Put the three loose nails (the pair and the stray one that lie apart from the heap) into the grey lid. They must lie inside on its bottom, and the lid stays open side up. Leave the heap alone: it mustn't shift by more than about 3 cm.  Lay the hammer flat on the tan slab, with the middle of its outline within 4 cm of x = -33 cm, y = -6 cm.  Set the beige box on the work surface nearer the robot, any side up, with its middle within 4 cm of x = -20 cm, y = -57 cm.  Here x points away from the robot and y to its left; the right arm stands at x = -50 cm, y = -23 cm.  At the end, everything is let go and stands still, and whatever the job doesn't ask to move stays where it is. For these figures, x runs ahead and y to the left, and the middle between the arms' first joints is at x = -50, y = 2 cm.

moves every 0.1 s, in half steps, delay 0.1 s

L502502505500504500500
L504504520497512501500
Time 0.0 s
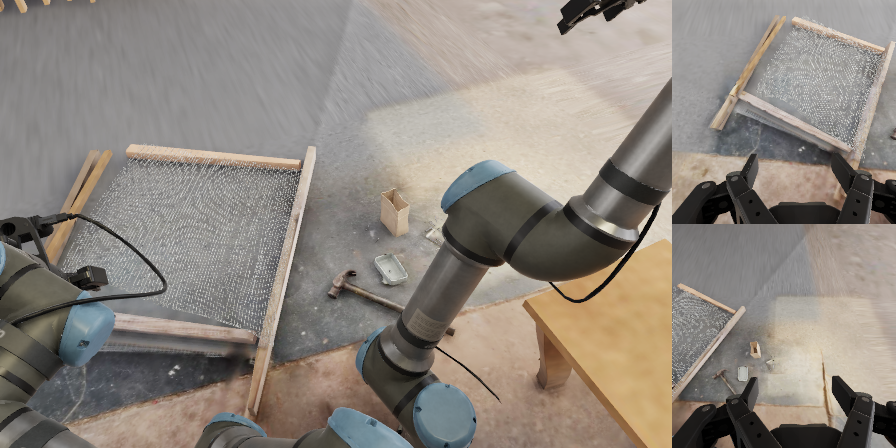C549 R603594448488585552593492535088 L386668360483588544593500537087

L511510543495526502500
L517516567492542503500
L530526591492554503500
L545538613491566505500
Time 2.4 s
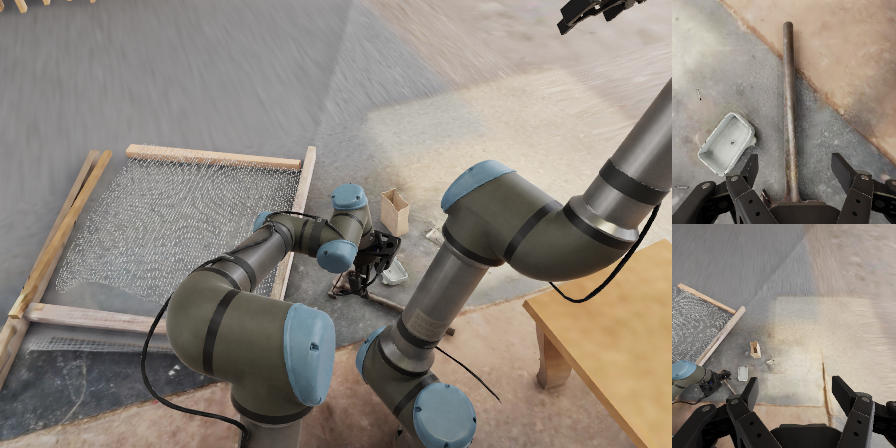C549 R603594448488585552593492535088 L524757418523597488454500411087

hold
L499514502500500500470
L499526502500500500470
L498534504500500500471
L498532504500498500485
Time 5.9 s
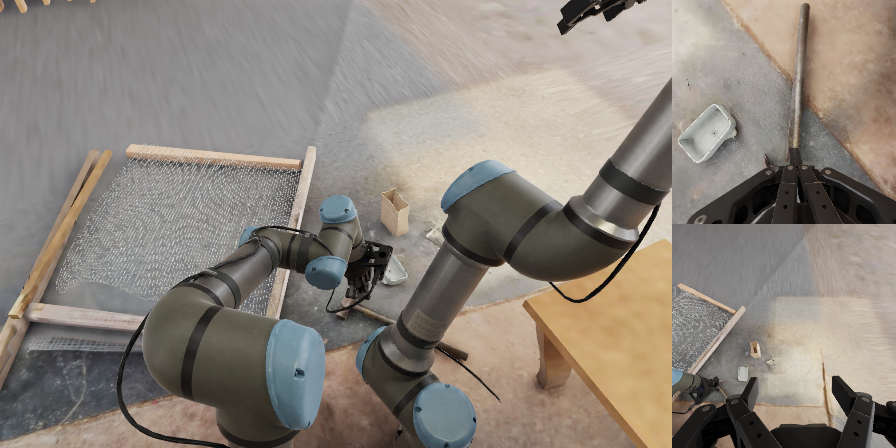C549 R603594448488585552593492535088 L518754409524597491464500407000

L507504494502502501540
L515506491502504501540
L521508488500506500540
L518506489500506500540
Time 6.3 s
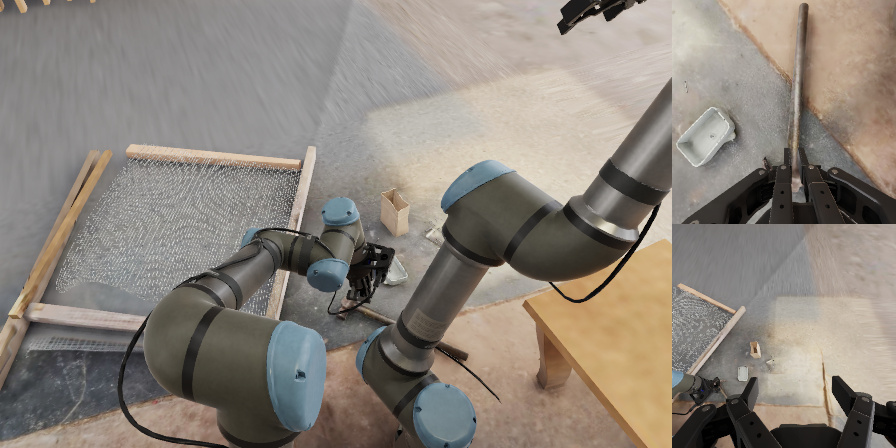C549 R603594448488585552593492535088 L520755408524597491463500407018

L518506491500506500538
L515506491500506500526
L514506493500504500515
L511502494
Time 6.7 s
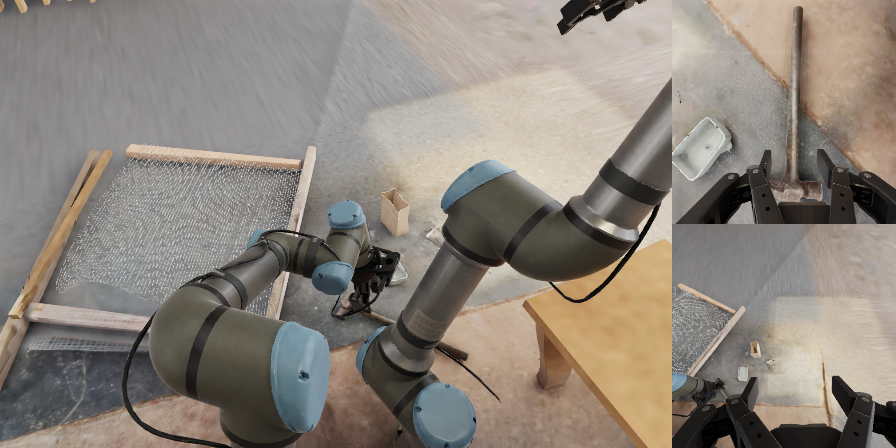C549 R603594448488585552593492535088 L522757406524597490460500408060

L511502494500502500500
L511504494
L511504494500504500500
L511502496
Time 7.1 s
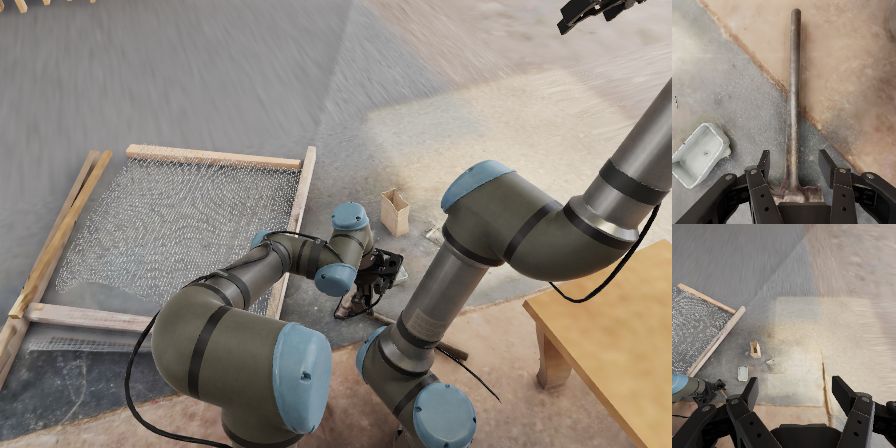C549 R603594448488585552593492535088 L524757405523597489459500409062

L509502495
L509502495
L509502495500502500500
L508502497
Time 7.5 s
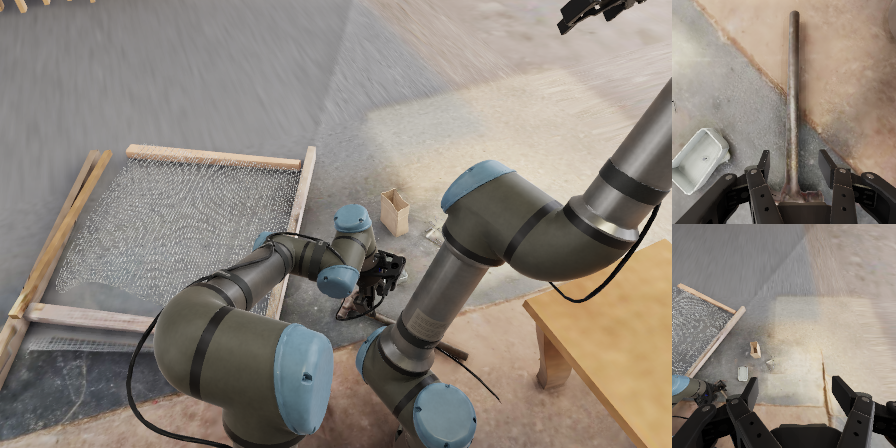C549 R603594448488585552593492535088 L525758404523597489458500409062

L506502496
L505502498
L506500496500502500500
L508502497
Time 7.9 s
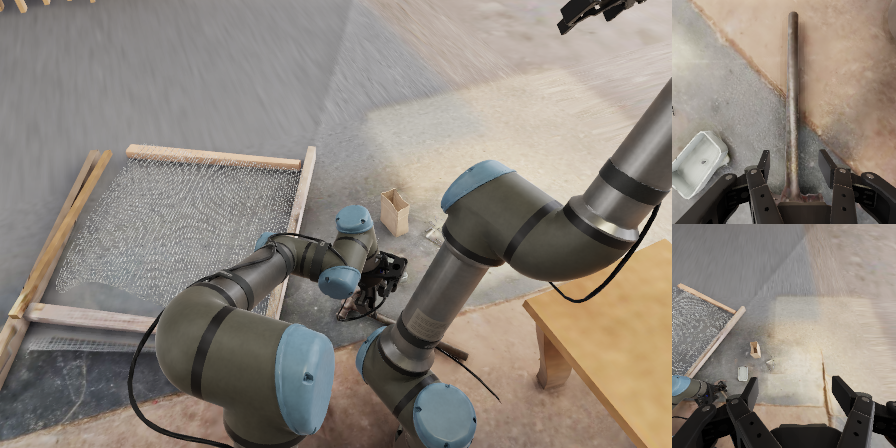C549 R603594448488585552593492535088 L526758404523597489457500410062

L508500497
L507500499500502500500
L505500498
L506502496
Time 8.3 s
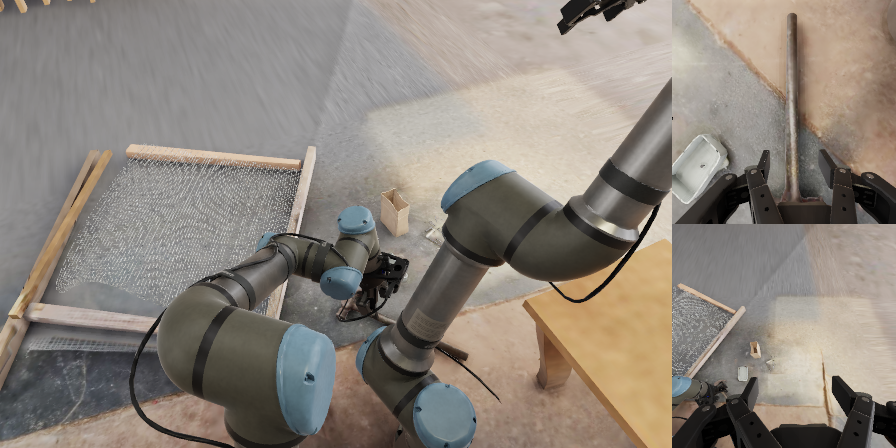C549 R603594448488585552593492535088 L527759404523597489456500410062

L506502496
L506502496500502500500
L505500498
hold
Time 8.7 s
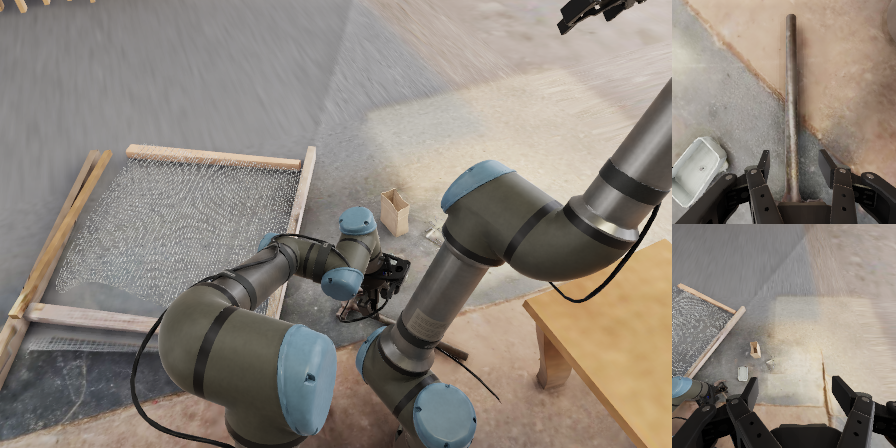C549 R603594448488585552593492535088 L528759403523597488455500411062

hold
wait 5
L500512500
L501524498
L501534498
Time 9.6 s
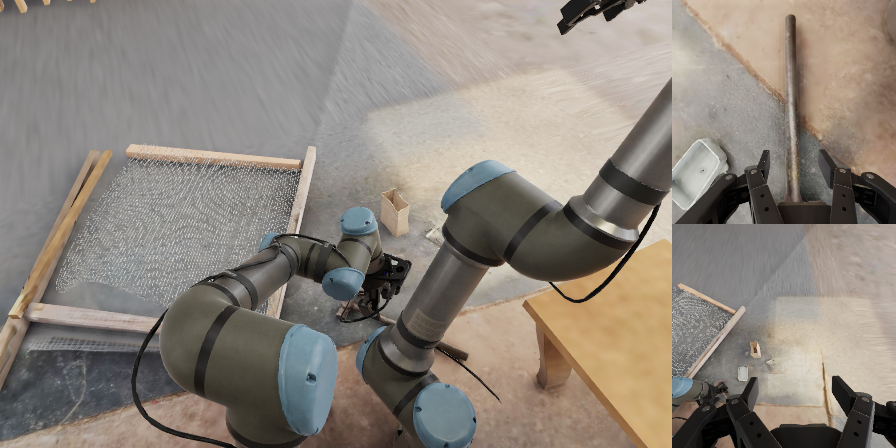C549 R603594448488585552593492535088 L528760403523597488455500411062

L502534496
L501530498
L501530498500500500486
L500530500500500500486
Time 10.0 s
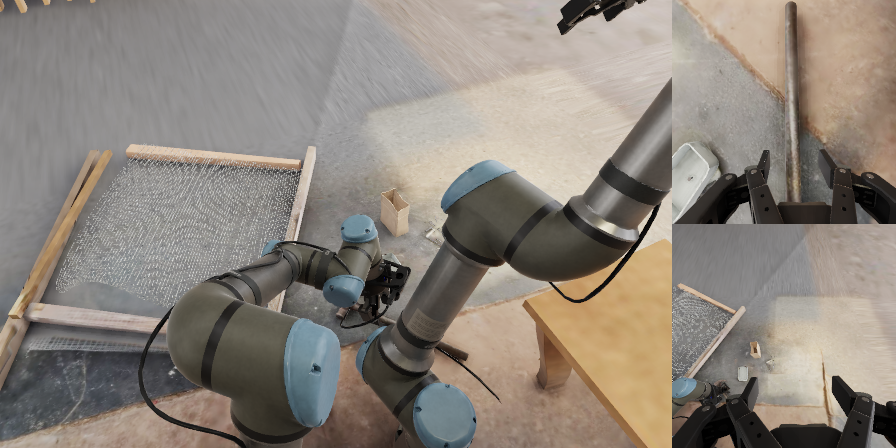C549 R603594448488585552593492535088 L529766403523597488455500411062

L501534498500500500486
L501530498
L501518498500500500460
L500506500500500500460
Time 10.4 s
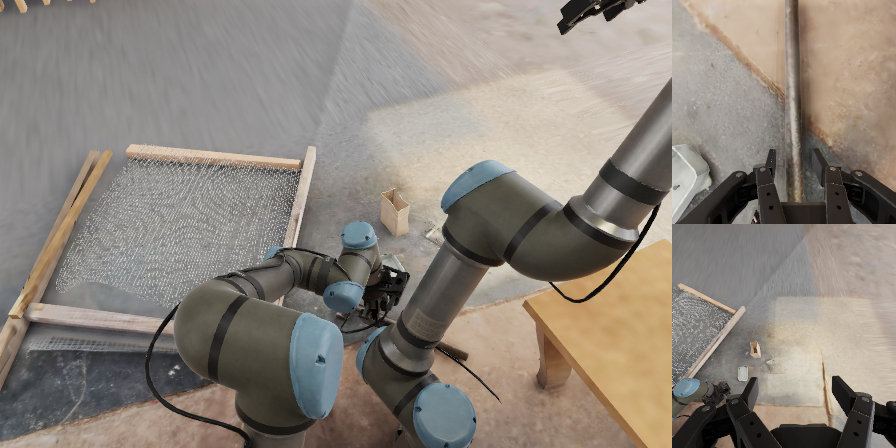C549 R603594448488585552593492535088 L529771403523597488455500411047

L498500499500500500460
L498500499500500500466
L498500499500500500478
L500500500500500500478
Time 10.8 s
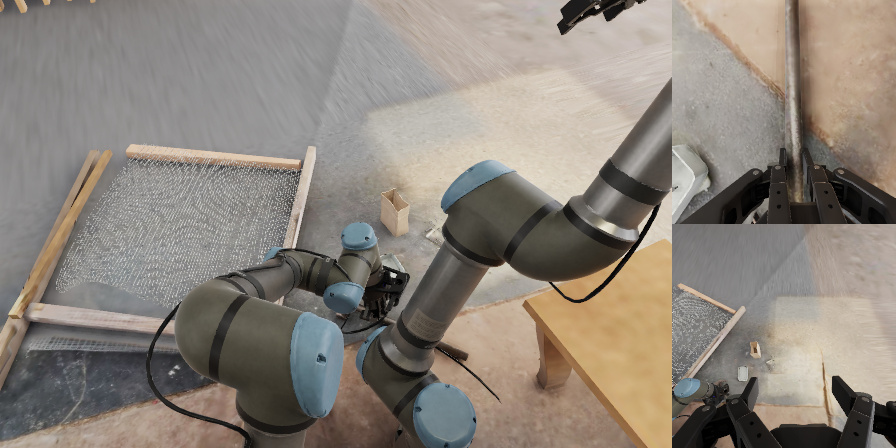C549 R603594448488585552593492535088 L529771403523597488455500411022

L498500499500500500478
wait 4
L496462498
L493426497
L463408494502488501490
L435420488502478501490
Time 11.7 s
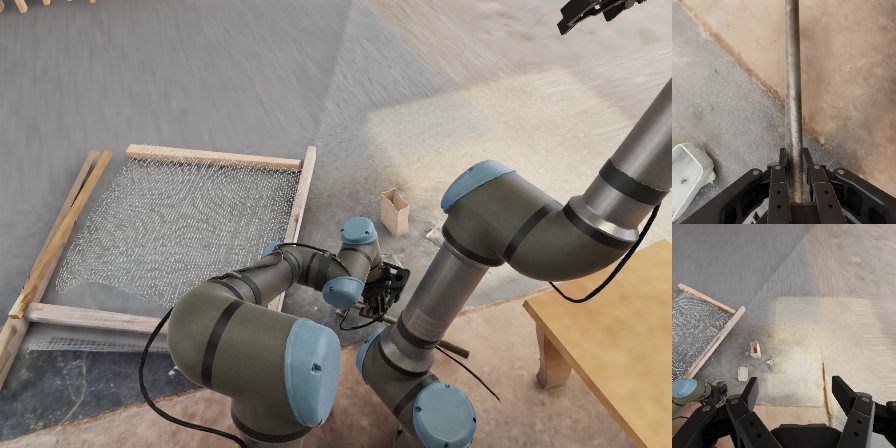C549 R603594448488585552593492535088 L528764402523597488455499411022

L414430480502468501490
L417430479501468498490
L415430478501468498490
L417432479500470500490
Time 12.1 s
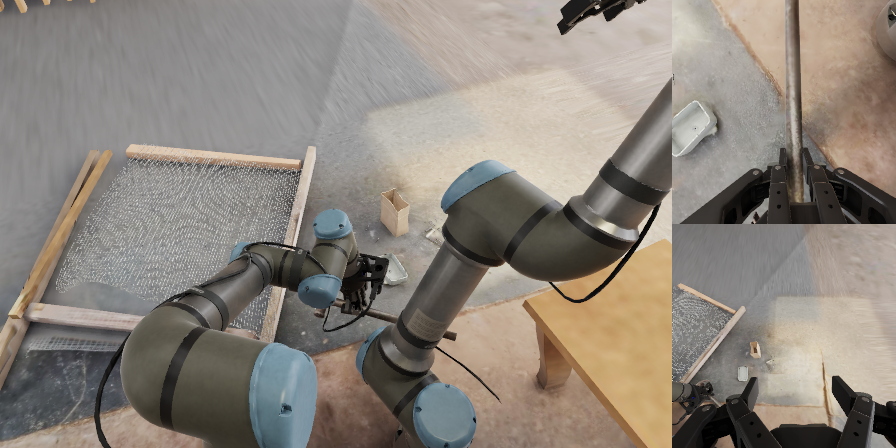C549 R603594448488585552593492535088 L513751398524597492472499404022

L446456488502480501490
L478480496502492501490
hold
L501496503
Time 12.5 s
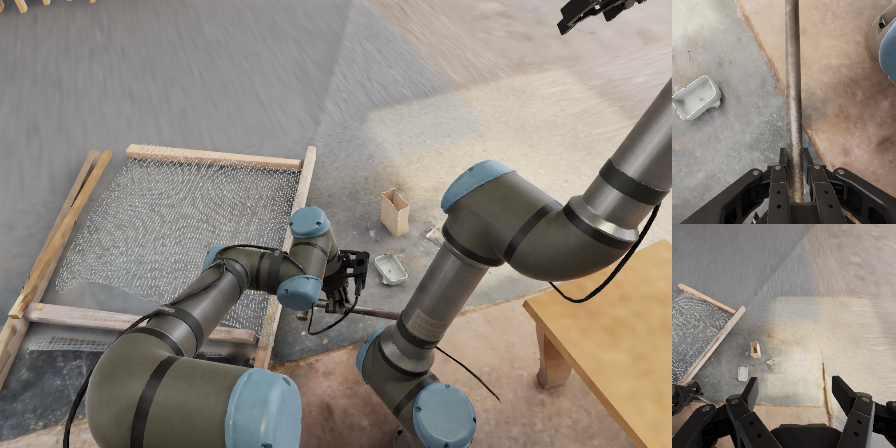C549 R603594448488585552593492535088 L505745396525597495483499401022

L501496503
L501496503
L499496502
L499496502
L498496495500496500490
L489500475500486500490
L477506445501472503490
L463514417501460503490
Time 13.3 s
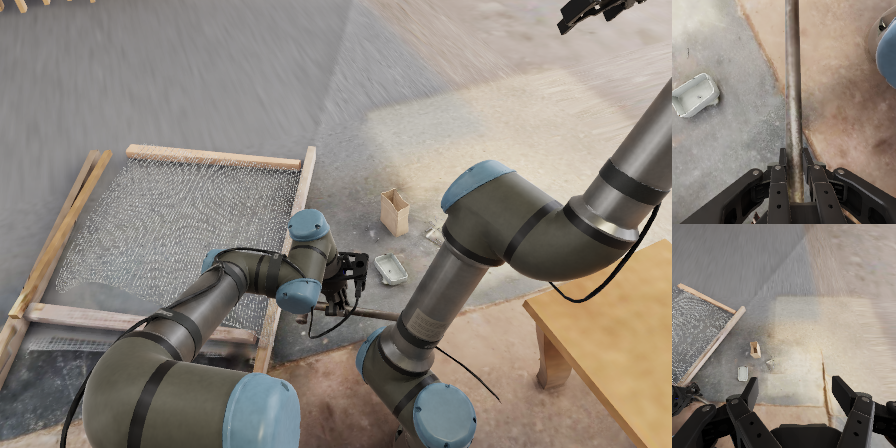C549 R603594448488585552593492535088 L504745393525597496488499401022

L457520394501450503490
L453530377501442503490
L452538365502438501490
L450546360502436501490
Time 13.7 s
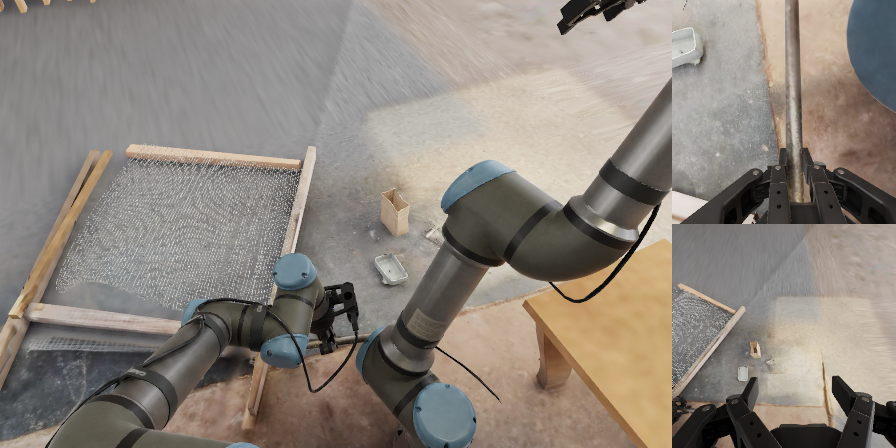C549 R603594448488585552593492535088 L496750372523597504520499402022

L452548365503438499490
L458550377503442499490
L465548394503452497490
L473540419503462497490
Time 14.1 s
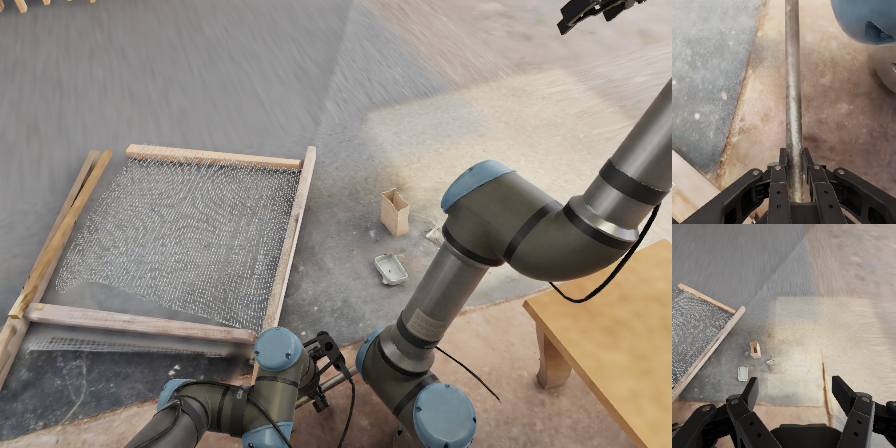C549 R603594448488585552593492535088 L488760348520597513556500417022

L483524450503476499490
L491508481501488498490
hold
hold
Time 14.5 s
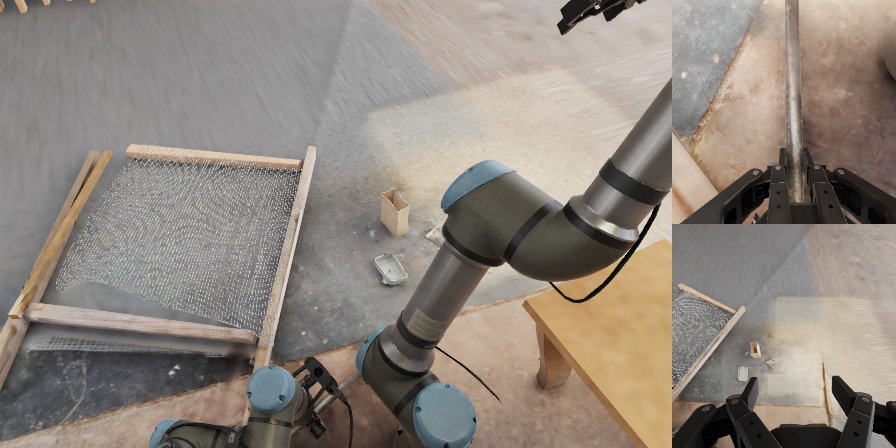C549 R603594448488585552593492535088 L485764339519597517567500426022

hold
hold
L500512500
L500524500
L500534500
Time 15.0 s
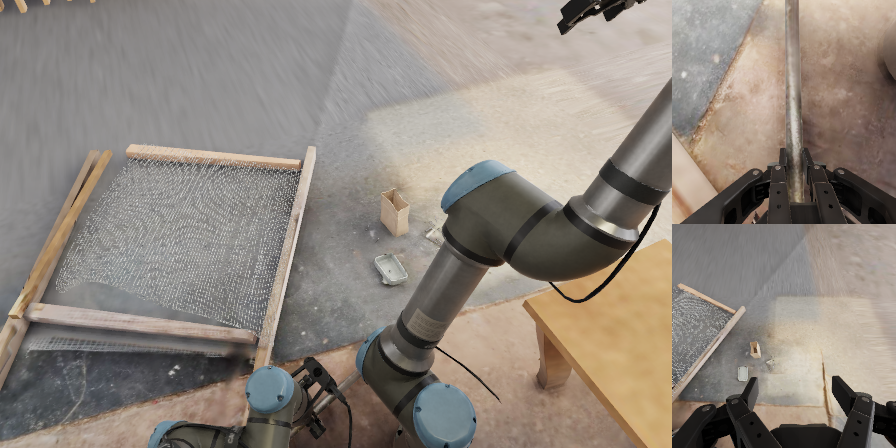C549 R603594448488585552593492535088 L485765339519597517567500426022

L500532500
L500522500
L500514500
L502508501
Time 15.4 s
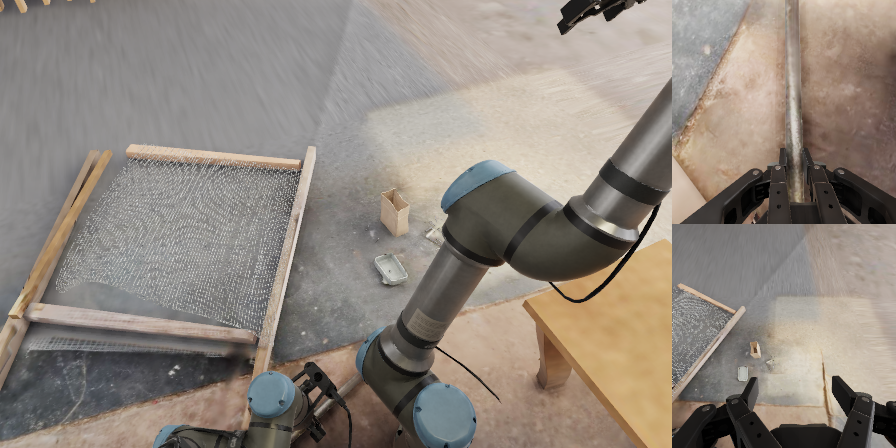C549 R603594448488585552593492535088 L485770339519597517567500426022

L500508500
L500506500
L500502500500500500520
L502500501500500500520
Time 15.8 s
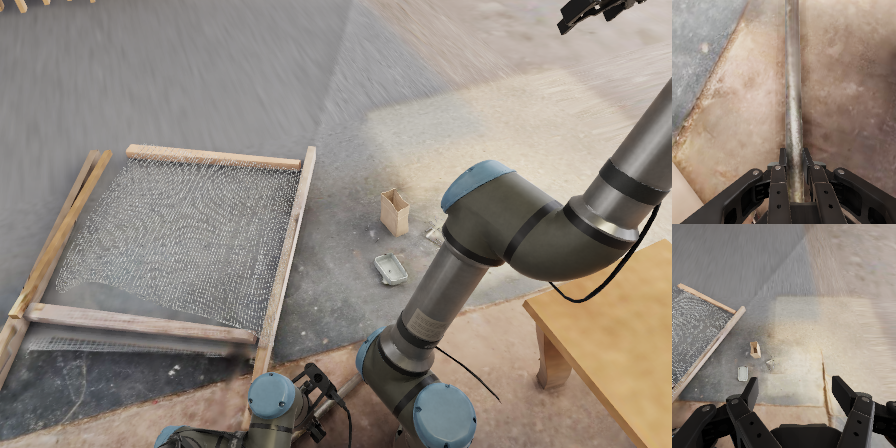C549 R603594448488585552593492535088 L485771339519597517567500426022

L500500500500500500520
L500500500500500500514
hold
hold
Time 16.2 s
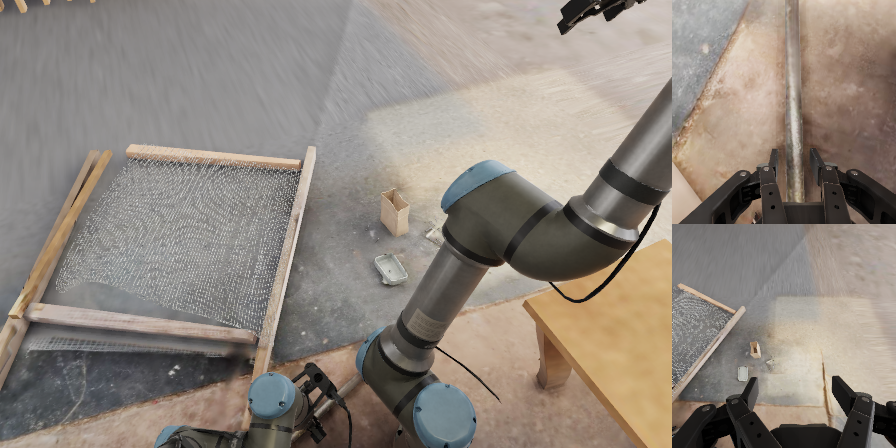C549 R603594448488585552593492535088 L485771339519597517567500426042

hold
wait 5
L500452500500500500518
L500406500500500500518
L485374513502500501518
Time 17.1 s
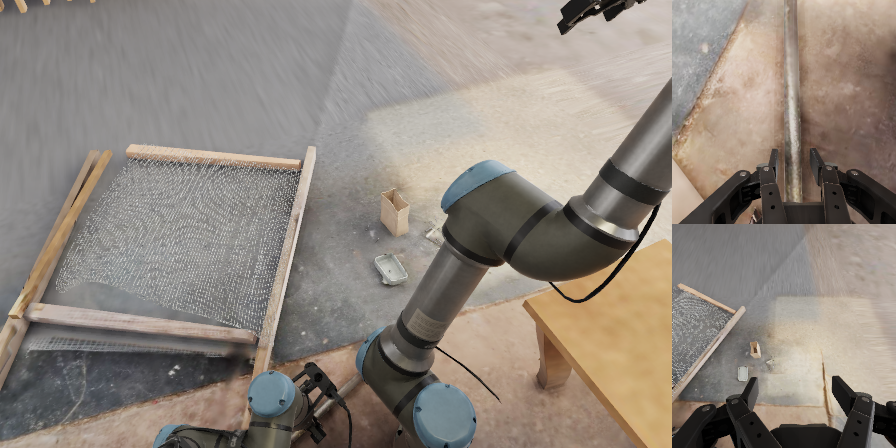C549 R603594448488585552593492535088 L485767339519597516567499426047

L469386519502500501506
L438402538
L421414547
L408422556
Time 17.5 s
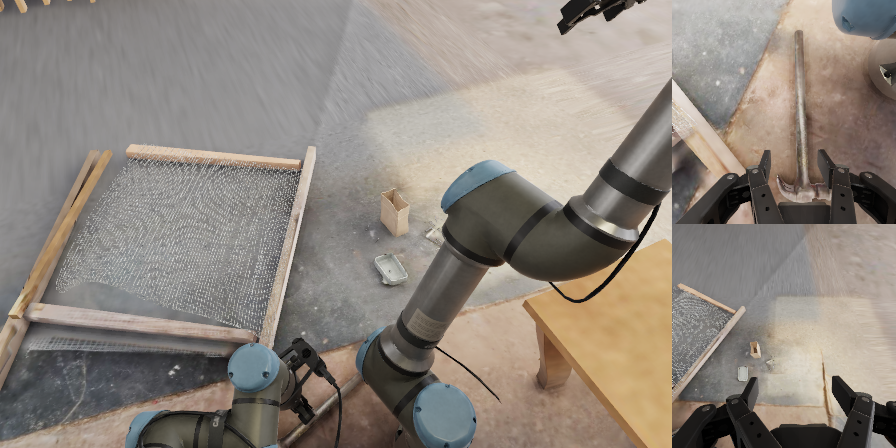C549 R603594448488585552593492535088 L478746343519597517567500426060

L410422555
L409422555
L409422553
L443450533
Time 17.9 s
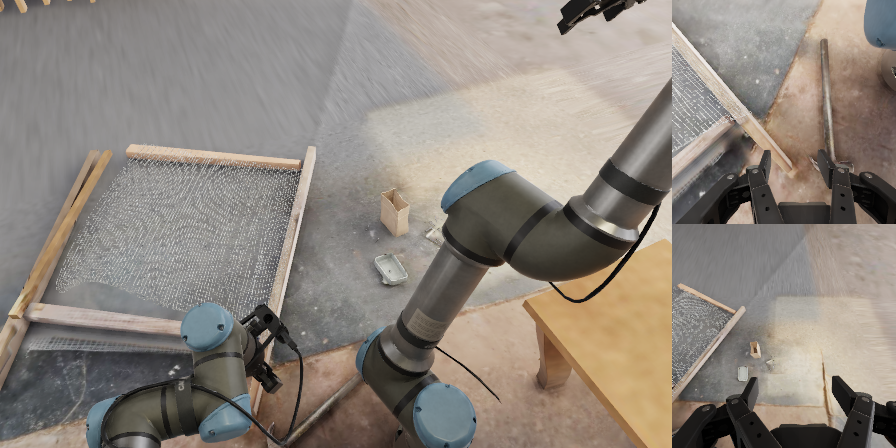C549 R603594448488585552593492535088 L461732353519597517567500426060

L475480515
L500502500
hold
R520562538487500509500
R543686606459496527500
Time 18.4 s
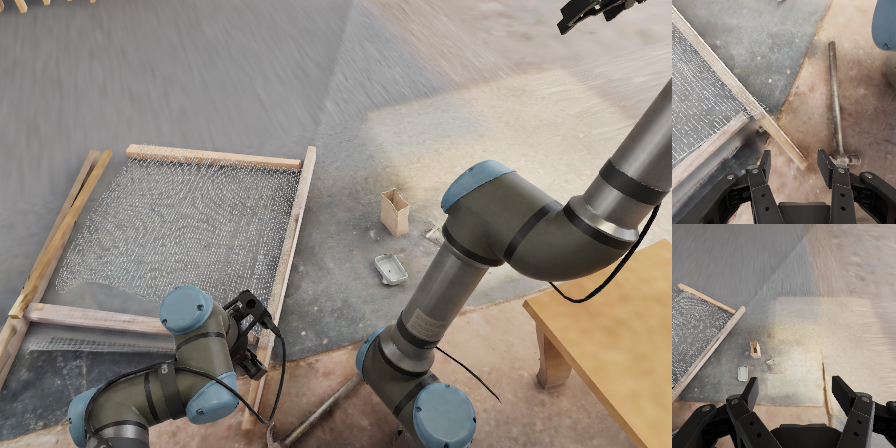C549 R604595449487585551593493535088 L456728356519597517567500426060

R539670597462496524500
R521660583467496520500
R507568532486500507500
R502552525489500506500
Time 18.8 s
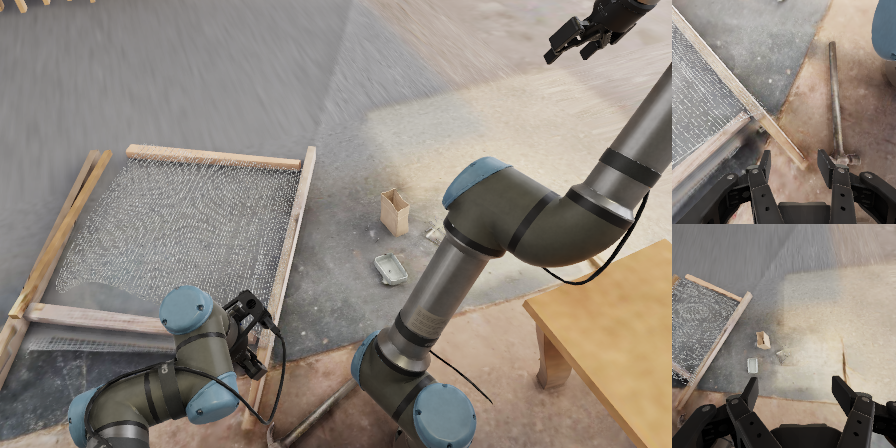C549 R609623464475591532592513537088 L456728356519597518567500426060

R500498500
hold
hold
hold
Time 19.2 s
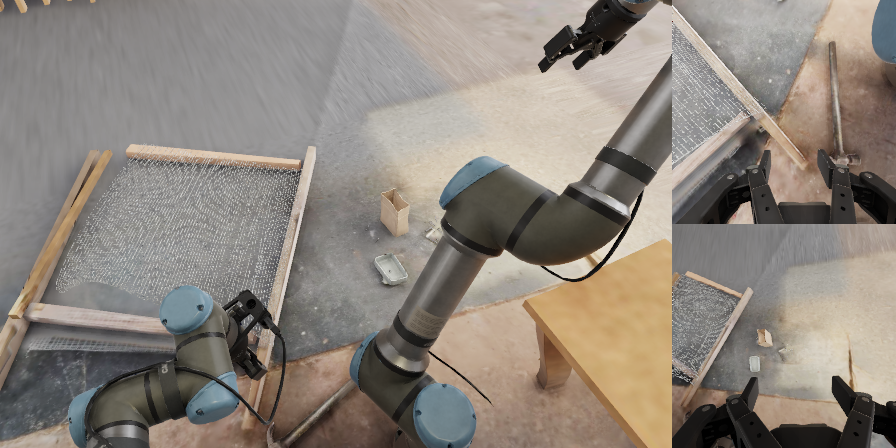C549 R610627466473592530592515536088 L456728356519597517567500426060

hold
R497508505
R492534523494498499500
R479572545483496499500
R462616568475494497500
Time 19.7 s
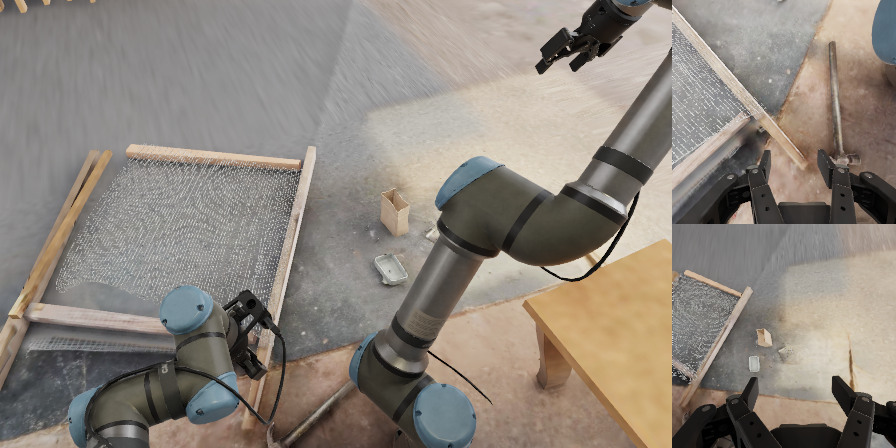C549 R609630468474592528592515536088 L456728356519597517567500426060

R443656584468492494500
R419688588465490490500
R396710586461488484500
R375734574460488482500
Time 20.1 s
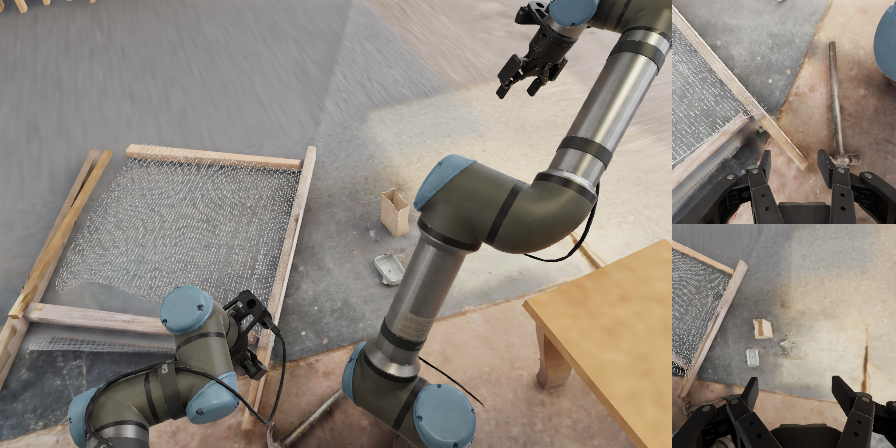C549 R597659483478597507591518538088 L456728356519597517567500426060

R357742557463488476500
R346740532466486473500
R343730507470486470500
R350712486475486469500
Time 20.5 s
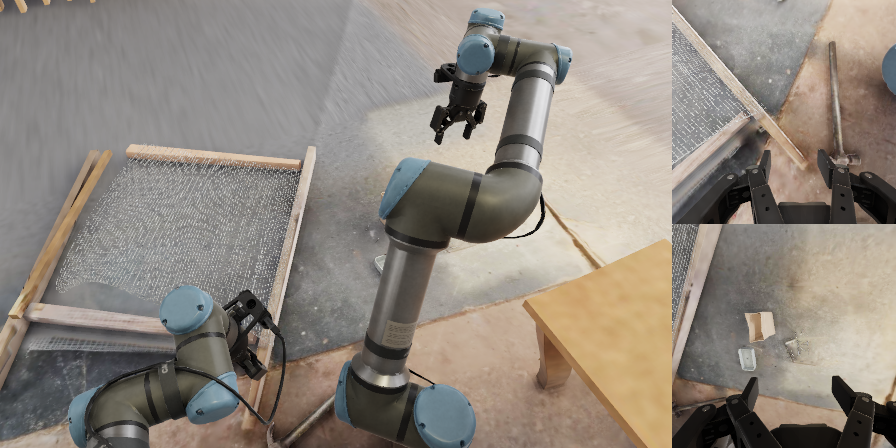C549 R571702492494598483590513542088 L456728356519597517567500426060

R367686469480486471500
R388652461486486474500
R418614462490490480500
R451570473494494489500
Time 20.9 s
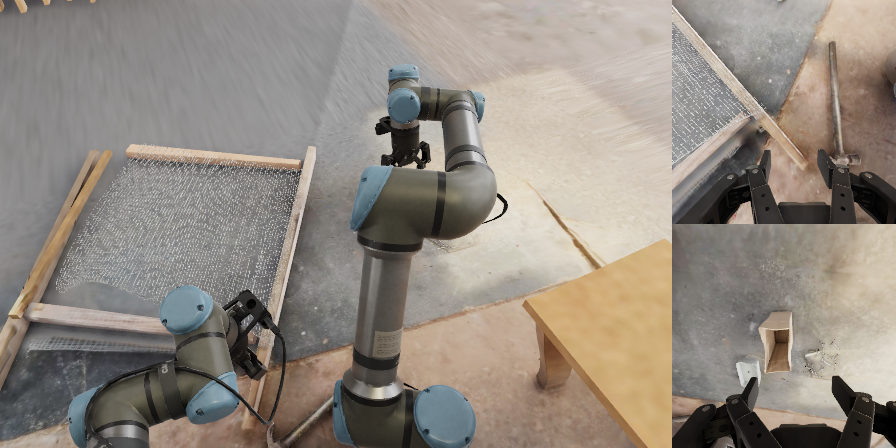C549 R547734487513595472587502549088 L456728356519597517567500426060

R480534486
R495510496
hold
hold
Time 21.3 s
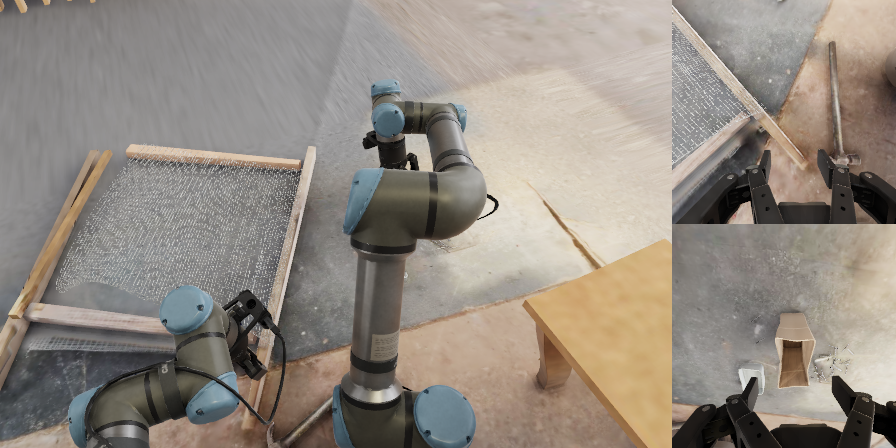C549 R543741485517594470587500550088 L456728356519597517567500426060

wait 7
R502512501500502500492
R502524501500502500492
R504534502501504498493
R504532500
R504530500500502500488
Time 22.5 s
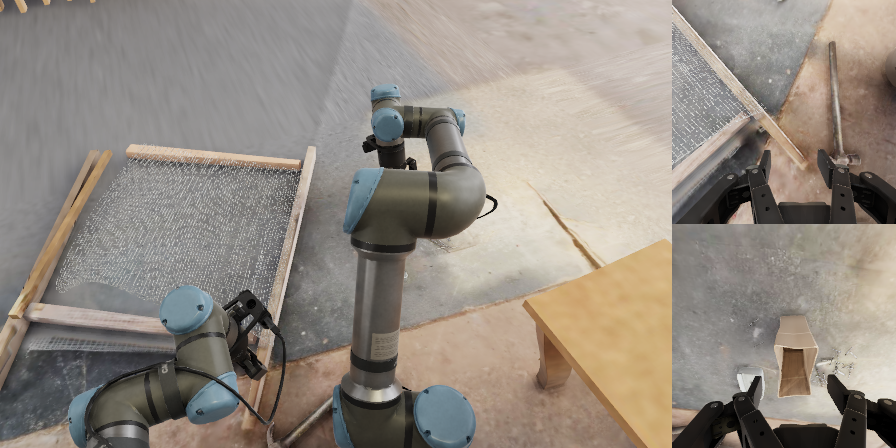C549 R543745485517594470587500549080 L456728356519597517567500426060

R503530499500500500488
R503534499500500500489
R501534498
R501530498
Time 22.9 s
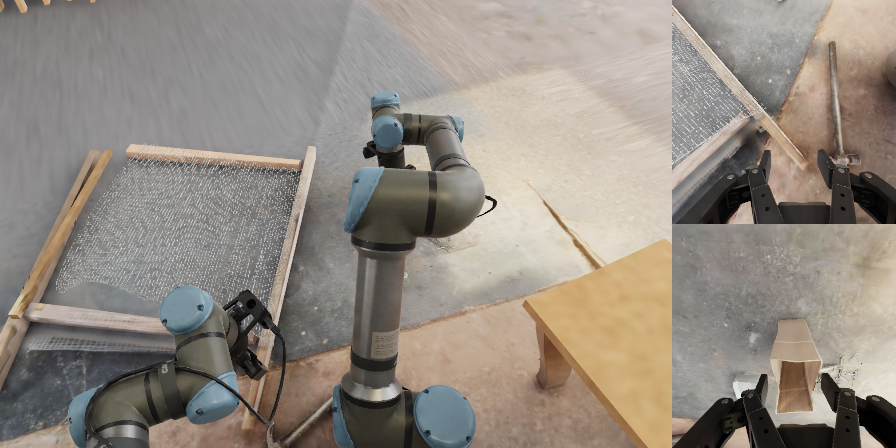C549 R543750485517594471587500549067 L456728356519597517567500426060

R500518500
R500508500498500499460
R500502500498500499460
R502500501500500500460
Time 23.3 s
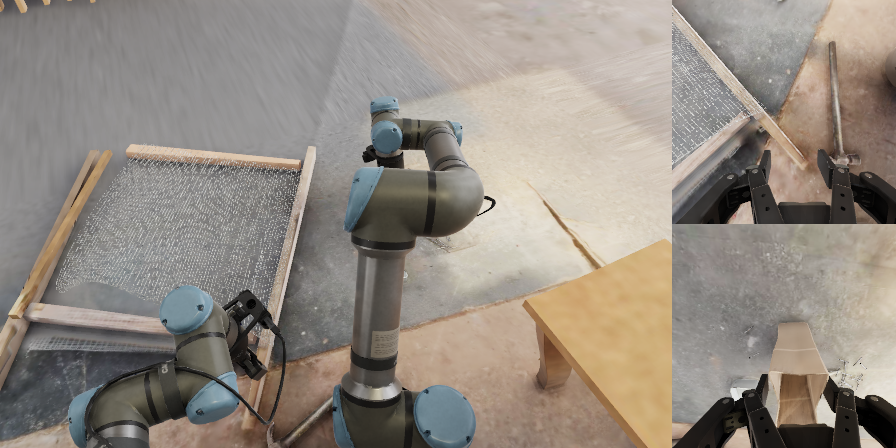C549 R543753485517594470587500549058 L456728356519597517567500426060

R502500501500502500460
R502500501500502500460
R501500498500502500460
R503500499500500500460
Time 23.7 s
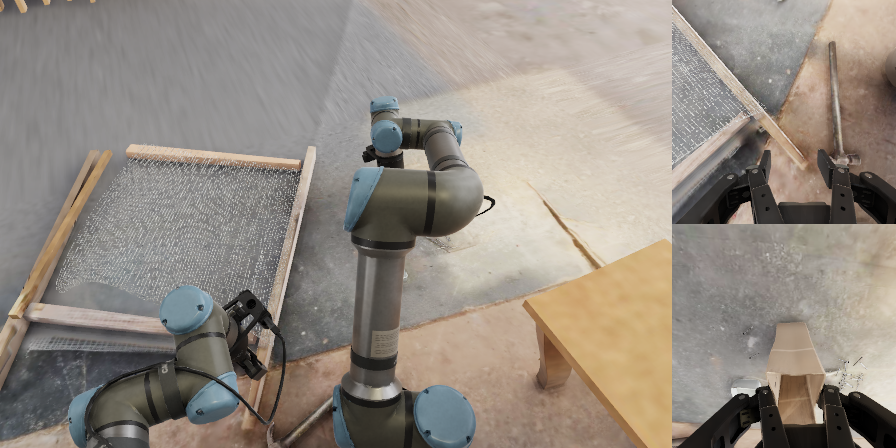C549 R543753485517594470588500548044 L456728356519597517567500426060

hold
hold
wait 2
R516462485
R530424470
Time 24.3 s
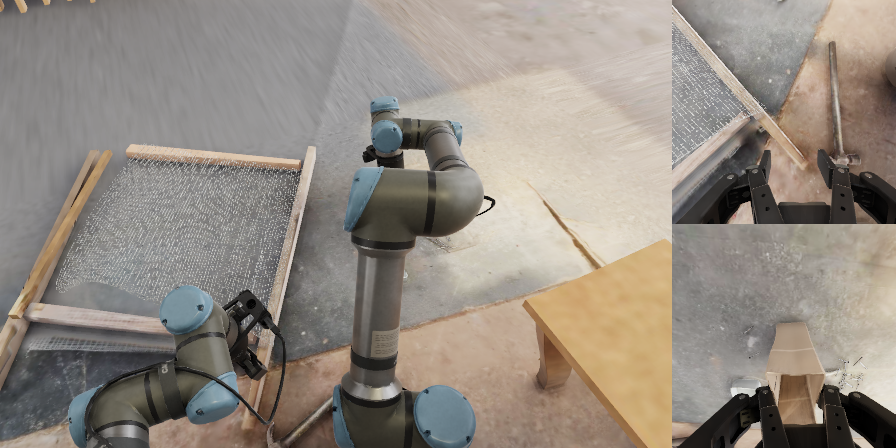C549 R543753485517594469588500548044 L456728356519597517567500426060

R526432472
R512470488
hold
hold
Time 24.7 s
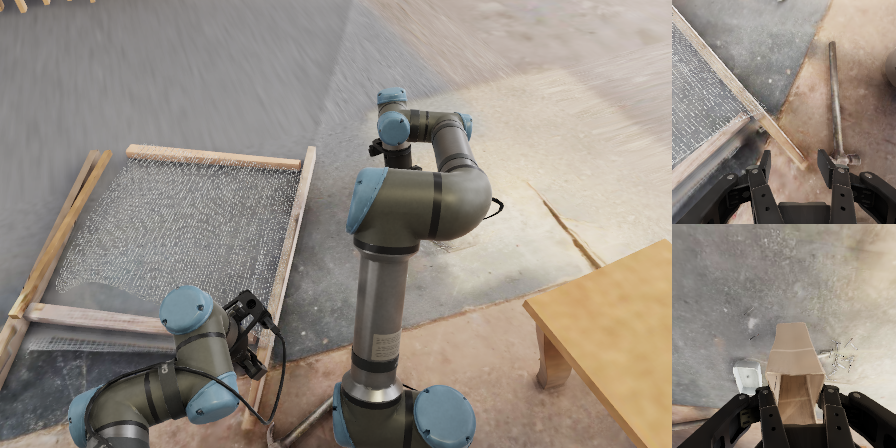C549 R547744481517594469588500548044 L456728356519597517567500426060

hold
R511498494
R543498478502496501490
R588496453504492502490
R627496425504486502490
R650498395504484502490
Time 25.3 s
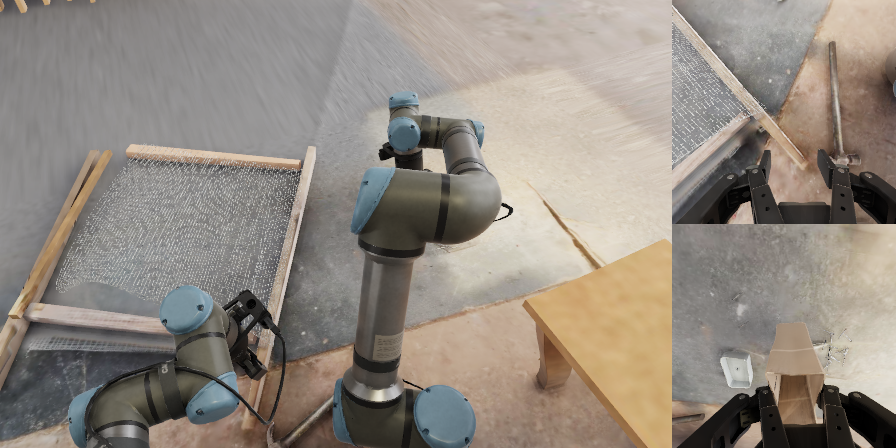C549 R557744475517594471586500551044 L456728356519597517567500426060

R657502370502484501490
R650506351502484501490
R631510340501484498490
R606512342499484497490
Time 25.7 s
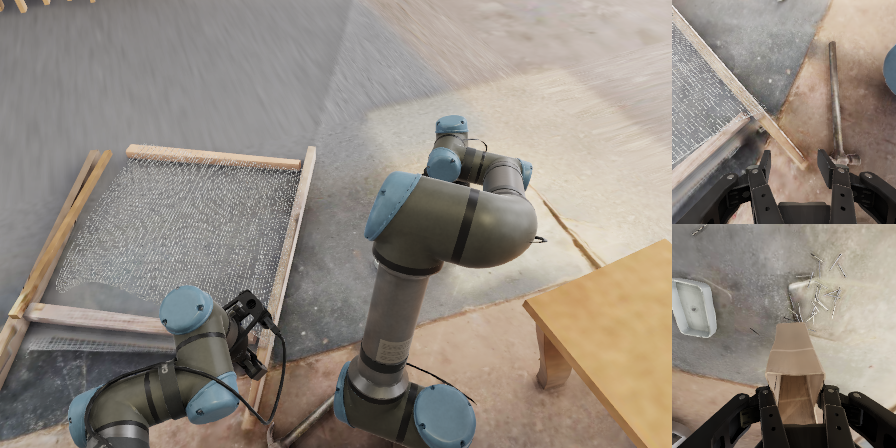C549 R585745451519595474580500560044 L456728356519597517567500426060

R581512354497486497490
R557512386496490498490
R532508427498494499490
R512504468
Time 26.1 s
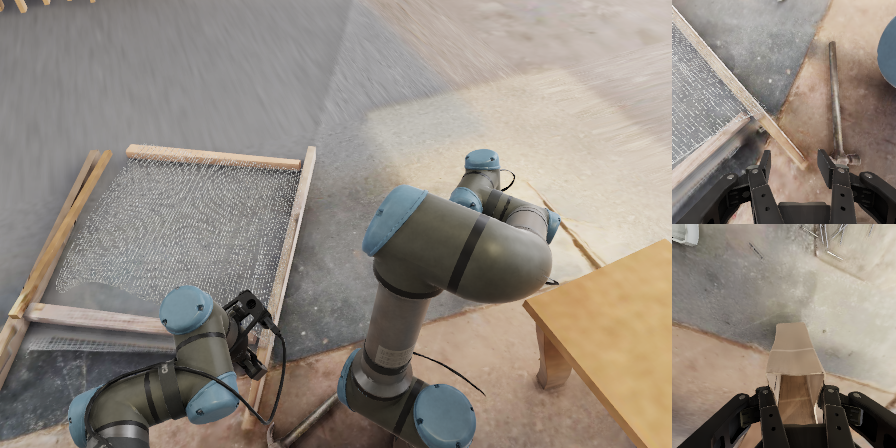C549 R599748426523594474575500566044 L456728356519597517567500426060

R501500494
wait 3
R500510500
R500522500
R500532500
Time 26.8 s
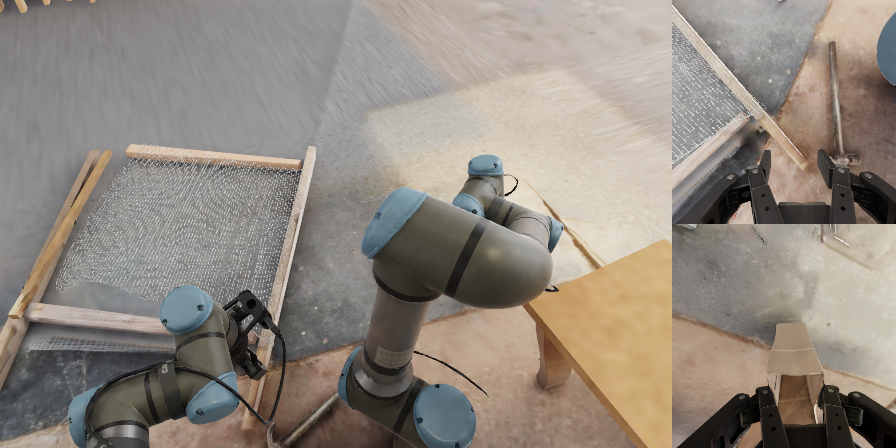C549 R600749424523594475574500567044 L456728356519597517567500426060

R500526500
R500516500
R501510498
R499508497
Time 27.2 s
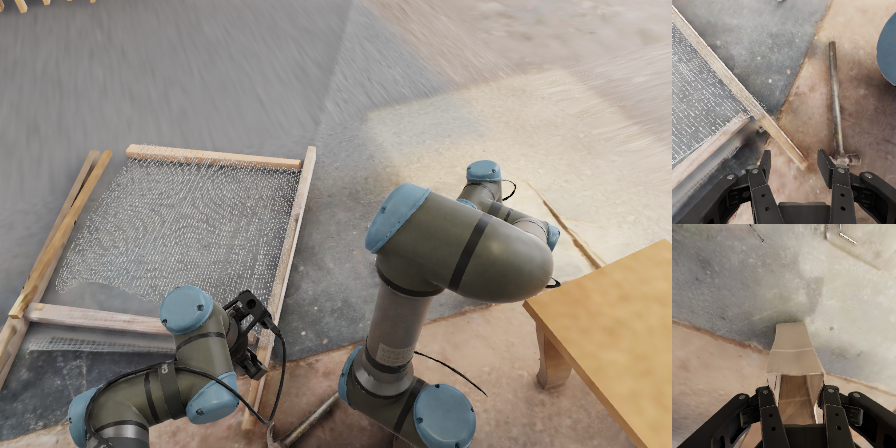C549 R600752424523594475574500567044 L456728356519597517567500426060

R499506497500500500526
R500502500500500500526
R500502500500500500526
R500502500500500500519
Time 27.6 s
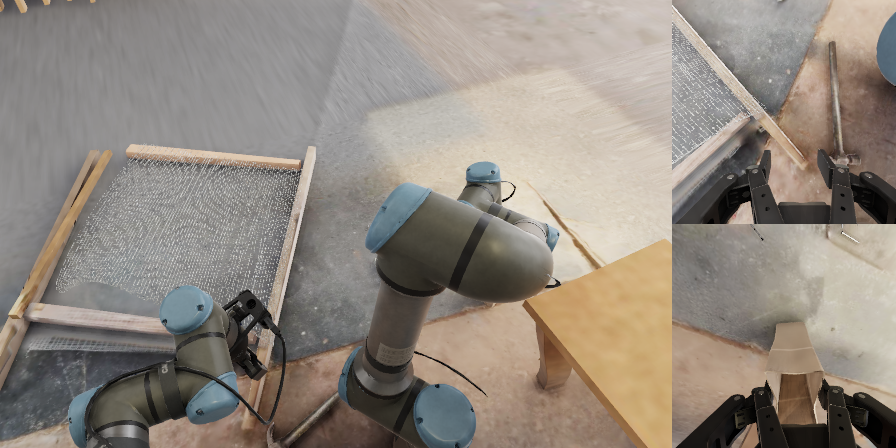C549 R600753424523594475574499567057 L456728356519597517567500426060

R500502500500500500507
hold
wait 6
R500452500
R500404500
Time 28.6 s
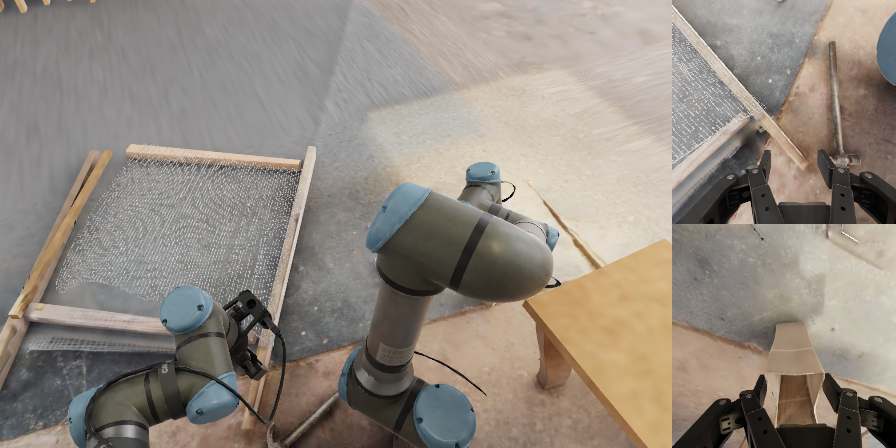C549 R600753424523594475574500567070 L456728356519597517567500426060

R471384524503490503460
R441404546505480509460
R418420563508472512460
R418420563508472512462
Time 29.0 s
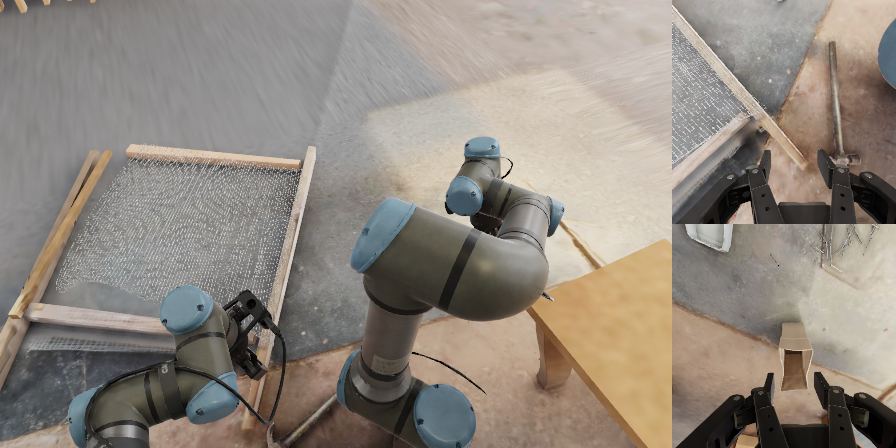C549 R594735429522595478569501572044 L456728356519597517567500426060

R446448541506482507477
R478476519503492503487
hold
hold
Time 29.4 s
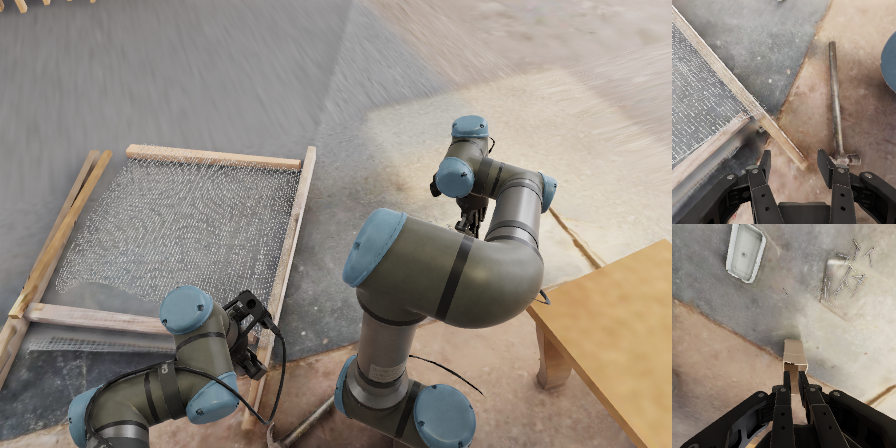C549 R585727435519596482561502579014 L456728356519597517567500426060

hold
hold
R496510505501496503500
R488542516503484508500
R474586532504470515500
